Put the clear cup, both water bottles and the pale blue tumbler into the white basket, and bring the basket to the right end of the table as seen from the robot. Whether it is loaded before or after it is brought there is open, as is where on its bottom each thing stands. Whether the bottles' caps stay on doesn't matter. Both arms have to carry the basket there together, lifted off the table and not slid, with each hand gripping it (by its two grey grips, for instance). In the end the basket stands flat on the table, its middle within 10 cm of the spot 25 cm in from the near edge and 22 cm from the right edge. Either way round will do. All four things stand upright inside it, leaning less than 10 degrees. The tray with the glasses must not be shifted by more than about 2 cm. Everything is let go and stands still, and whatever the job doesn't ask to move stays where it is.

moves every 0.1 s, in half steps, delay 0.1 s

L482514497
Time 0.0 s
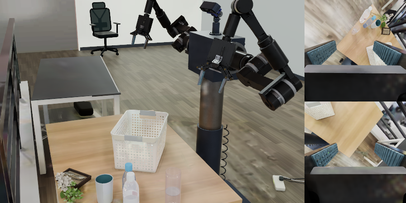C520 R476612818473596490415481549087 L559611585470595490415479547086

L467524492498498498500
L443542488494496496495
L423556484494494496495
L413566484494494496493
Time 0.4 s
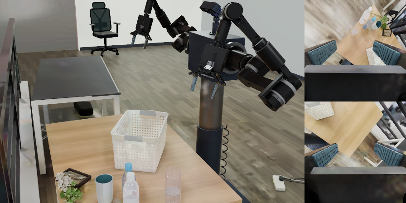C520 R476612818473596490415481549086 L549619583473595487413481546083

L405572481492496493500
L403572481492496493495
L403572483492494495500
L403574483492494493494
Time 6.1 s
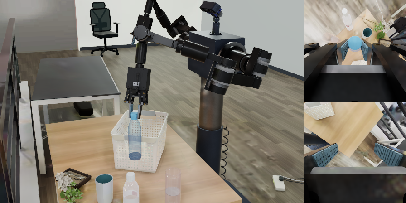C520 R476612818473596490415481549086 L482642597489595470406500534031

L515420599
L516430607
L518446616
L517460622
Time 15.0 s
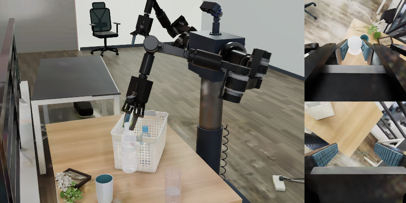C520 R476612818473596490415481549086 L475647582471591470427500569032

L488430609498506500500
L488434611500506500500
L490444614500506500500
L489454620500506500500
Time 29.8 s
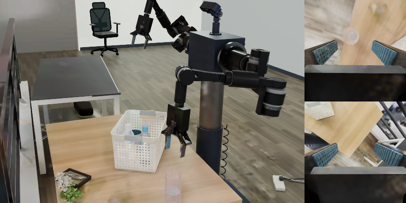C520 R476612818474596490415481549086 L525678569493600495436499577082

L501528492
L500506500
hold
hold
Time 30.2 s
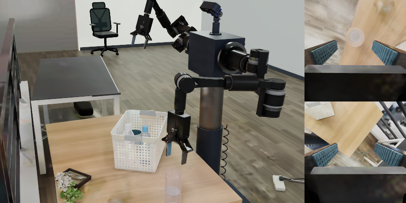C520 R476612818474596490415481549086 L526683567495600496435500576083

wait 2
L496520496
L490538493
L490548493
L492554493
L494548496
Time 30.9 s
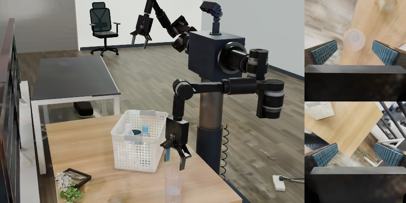C520 R476612818474596490415481549086 L524691566495600496436500576083

L498540498
L498534498
L498532500
L500520500500500500495
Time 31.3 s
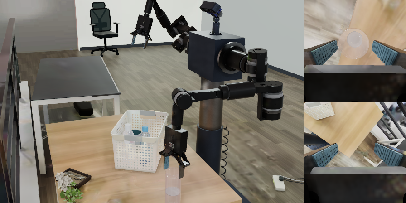C520 R476612818474596490415481549086 L523699565495600496436500576083

L500506500500500500495
L500500500500500500495
L500500500500500500492
L500500500500500500492
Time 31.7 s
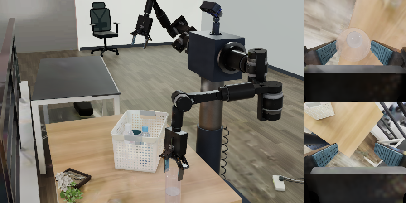C520 R476612818474596490415481549086 L523701565495600496436500576076

L500500500500500500492
L500500500500500500492
L500500500500500500495
L500500500500500500495
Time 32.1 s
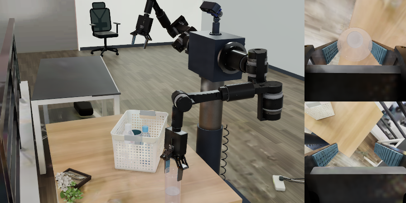C520 R476612818474596490415481549086 L523701565495600496436500576069

L500500500500500500495
L500500500500500500506
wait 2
L500478500
L500456500
L497428518500502500500
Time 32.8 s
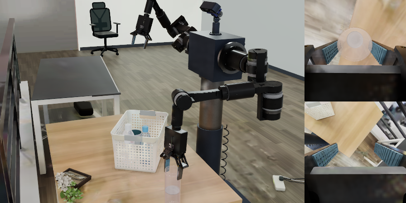C520 R476612818474596490415481549086 L523699565495600496435500576069

L494406534500504500500
L486406559500506502500
L482410581500508502500
L481410591500510500500
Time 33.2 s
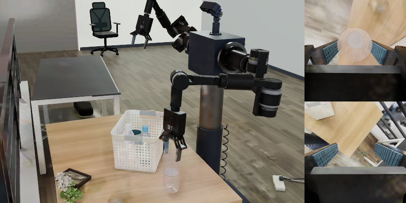C520 R476612818474596490415481549086 L521679575494600496438500578069

L481412591500510500500
L481414591500510500500
L481414591500510500500
L481418595500510500500
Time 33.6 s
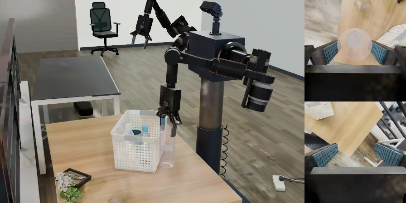C520 R476612818474596490415481549086 L518663592494600497442500582069

L481420599498510500500
L478432607498510500500
L478442611500510500500
L478456617500510500500
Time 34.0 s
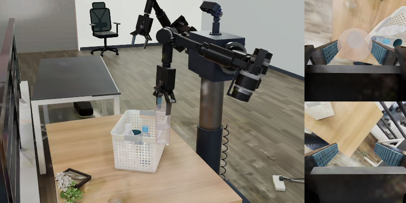C520 R476612818474596490415481549086 L513645616494600497449500586069

L477468621500510500500
L477484625500512500500
L475494625500510500500
L477500627500510500500
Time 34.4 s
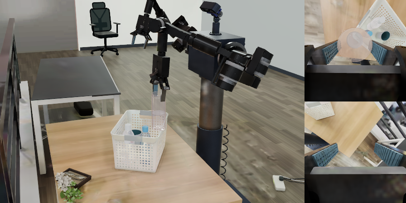C520 R476612818474596490415481549086 L508639642494600497455500589069

L477502625500510500500
L477504627498510500500
L479506629498510500500
L479518623500510500500
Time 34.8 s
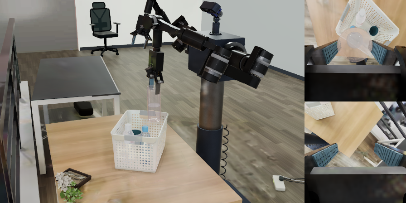C520 R476612818474596490415481549086 L503639669494600497461500592069

L481532619500510500500
L488568585500506500500
L494596552
L496606522
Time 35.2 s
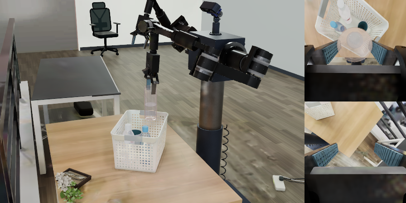C520 R476612818474596490415481549086 L499650690493600498465499594069

L500608506
L502608500
L502610500
L502608500
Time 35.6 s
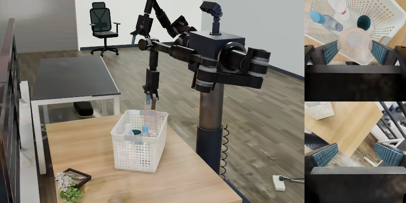C520 R476612818474596490415481549086 L498673691494600498465500594069

L502606500
L502586500
L502568500
L500548500
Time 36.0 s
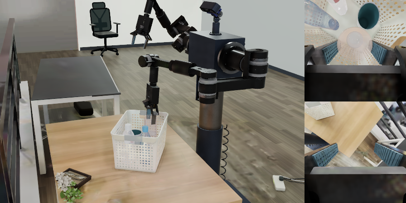C520 R476612818474596490415481549086 L499693692494600498465500594069

L502536500
L502518500
L502506500
hold
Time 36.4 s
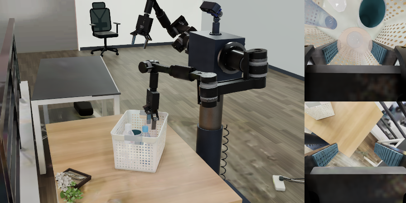C520 R476612818474596490415481549086 L499699691494600498465500594069

hold
hold
R497510482500498498500 L500498500500502500516
R493522463 L500498500500502500516
R488538439500494494494 L500478500500500500514
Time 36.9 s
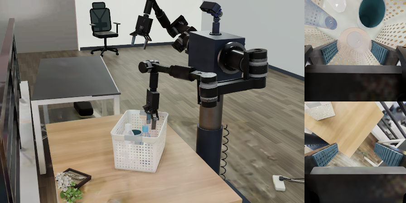C520 R476614815474596490415482549086 L499699691494600498466500594075

R486548421501492492494 L500456500500500500505
R485558407501492490491 L500428494502498498500
R483562399499490490495 L503406488504494498500
R483566397501490490495 L509414457516480495495
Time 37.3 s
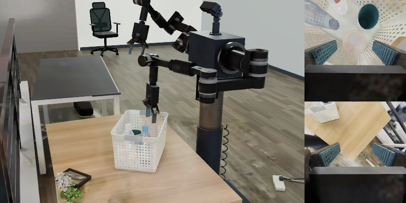C520 R472624797480597489411487544078 L499687691494600499464498593083

R483564397501490490500 L517432429529466490495
R485566397501490490493 L518464413533458486495
R483564397501490490495 L519492407535456486493
R483564397501490490493 L521504409535456486492
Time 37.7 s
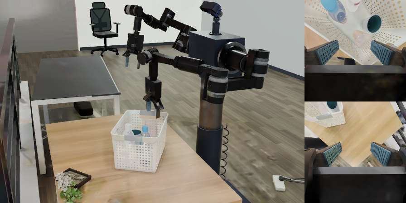C520 R468638775488598487408494538071 L503676676500598519441484579077

R484564395501490490500 L519506405535454486492
R484564395501490490494 L521508409535456486492
R485564397501490490500 L521508405535456486492
R485564397501490490494 L520508415533458488492
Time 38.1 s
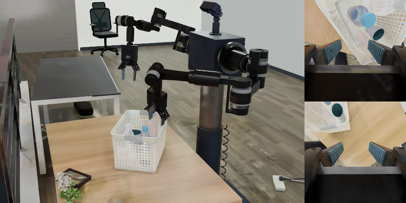C520 R464651753496599487405501532063 L507678657499589545417475550063

R486564395501490490500 L518506417531460490493
R486564393499490490494 L513504437523472492493
R486564395499492490500 L509504457517480493494
R487560403501492490494 L505502480508490497500
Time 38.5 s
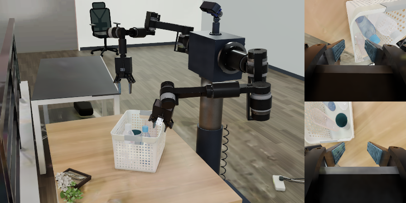C520 R459665730504599486404508525057 L511679643492579561406474522050

R491556409501492492500 L503500492
R495542431500494494500
R498530450500496494500
R500514474
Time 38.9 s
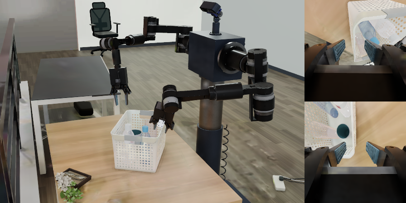C520 R456675713510599486403513520052 L511679641491578562405475519050

R501504492
hold
hold
hold
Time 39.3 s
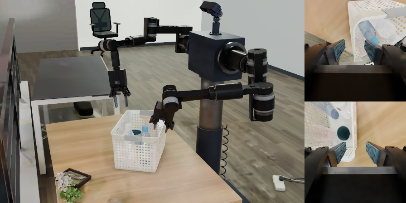C520 R457676711511598487403514520052 L511679641491578562405474519050

hold
R504518498 L501514512
R508536497 L502528524
R512548497 L502538532
R512554495 L501544536
R510548495 L500538530
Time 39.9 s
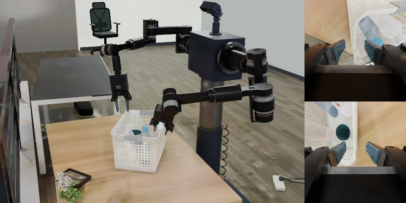C520 R459684711511598487403514519052 L511685646491578562405474519050

R506538496 L498530524
R504534496 L497526520
R504534496 L499526520
R504518498500500500460 L499514512500500500460
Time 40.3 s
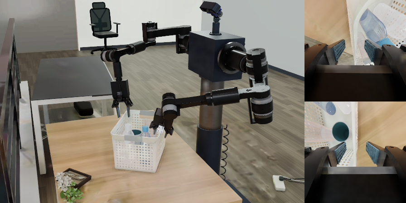C520 R460692710511598487403514520052 L511692652491578562405474519050

R502504500500500500460 L500504502500500500460
R500500500500500500460 L500500500500500500463
R500500500500500500480 L500500500500500500483
R500500500500502500493 L500500500500502502492
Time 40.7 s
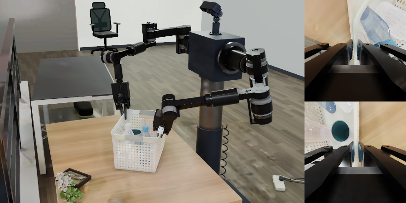C520 R461694709512598487403514518007 L511693653491578562405475518009

R500500500500502500493 L500500500500502502492
R500500500500502500493 L500500500500500502492
hold
hold
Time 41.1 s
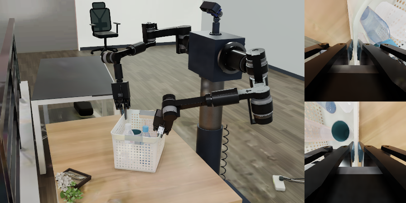C520 R461694709511598487403514518007 L511693653491578562405475518009

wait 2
R498482500 L500482500
R500466500 L500464500
R497450510 L499450510
R495440520 L498440522
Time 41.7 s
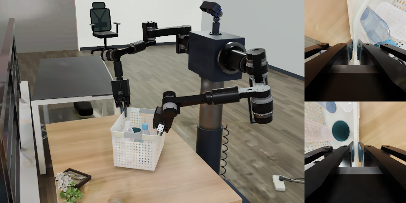C520 R461689710512598487403514519007 L511688652491578562405474519009

R484458553500496500493 L492458558500496498492
R478480581500494500493 L488480589500494498492
R473492594500494500493 L488492605500494498492
R473498598500494500493 L488496607500494500492
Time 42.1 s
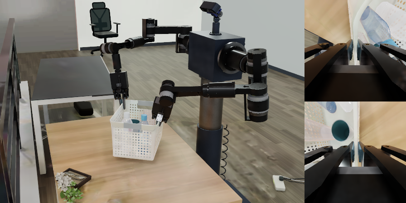C520 R458682720512598487402514517007 L509681663490578561405474517009

R473500600500494500493 L488498609500494500492
R475500598500494500493 L488500609
R475500598500494500493 L488498609500496500493
R473500598 L488498609500494500493
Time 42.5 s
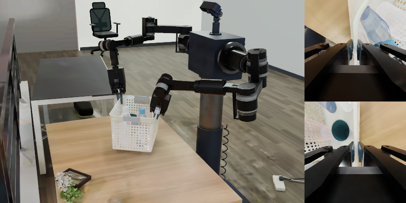C520 R452681743512598488402514512007 L506681689487578561404474512008

R475500600500496500493 L490498610502494500493
R475500600500494500493 L488498607502494500493
R475500598500494500493 L488500609500494498493
R475500596500494502493 L488500611500494498492
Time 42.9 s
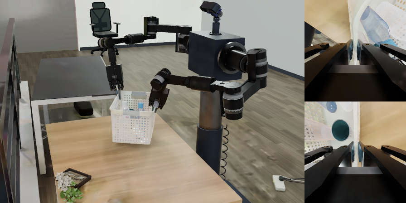C520 R447681764513598488401514508007 L503681712484578560404474508008

R475500598500494500493 L488498611
R475500598500494500493 L490498612500494500493
R475500596500494500493 L490498612500494500493
R477500597500496500493 L490498612502494500493
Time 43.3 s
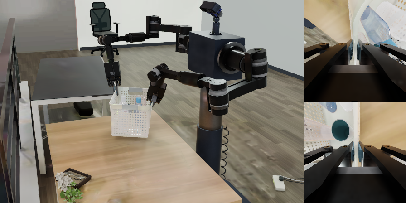C520 R441682785513598489401514503007 L500681736482578559403474504008

R477502591500496500493 L487502603
R480506589500494500493 L491506602500494498493
R486524561 L497522574
R491540537 L499538544
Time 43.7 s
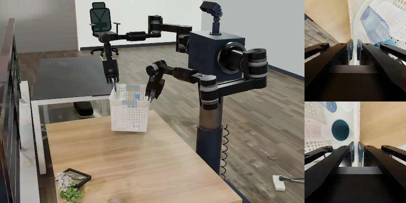C520 R436683803514598489401514500007 L497682756479578559403474501008

R497540518 L498538522
R502534506 L501534508
R502530502 L502530502
R502528500 L502528502
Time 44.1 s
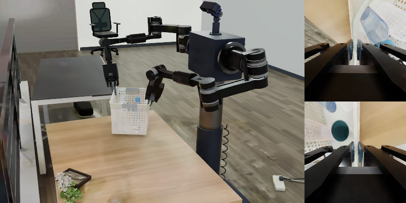C520 R436690807514599489401514500008 L496689760479578559403474500008

R500516500 L500516500
R500504500
hold
hold
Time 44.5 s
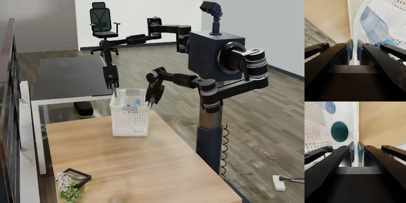C520 R436693807514598489401514500008 L496693761480578559403475500008

hold
R500500500500498500539 L500500500500500500538
R500498498500498500539 L500498500500500500538
R498478502500496500534 L505480486500496498533
R494456504500496500514 L510464475500498498513
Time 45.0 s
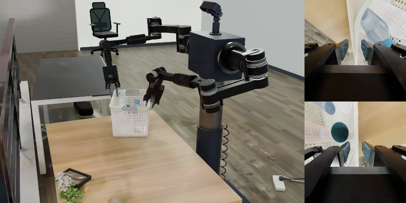C520 R435693807513598489401514502038 L497692761479578559403474501039

R490430505 L513446459
R487412509 L518432447
R487424507 L513442453
R490442503 L509456463
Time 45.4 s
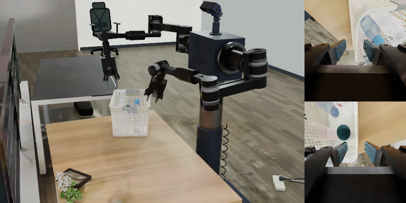C520 R433678809514598489401514501045 L500680752480578559403474501045

R496470502 L503476482
R498492500 L500494496
hold
hold
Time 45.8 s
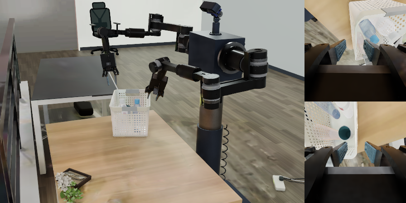C520 R432672809513599489401514501045 L501676749479578559403474501045

hold
hold
hold
hold
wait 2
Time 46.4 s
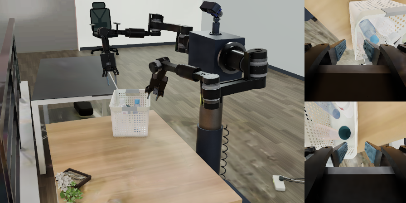C520 R432672809513599489401514500045 L501676749479578559403474500045

hold
hold
hold
hold
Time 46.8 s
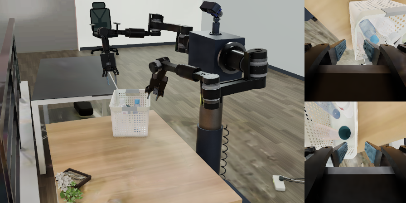C520 R432672809513599489401514500045 L501676749479578559403474500045

hold
hold
hold
hold
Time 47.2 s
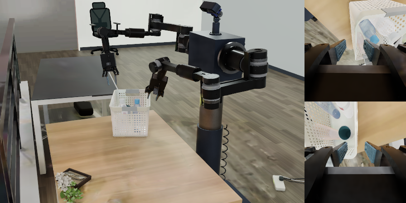C520 R432672809513599489401514500045 L501676749479578559403474500045

done
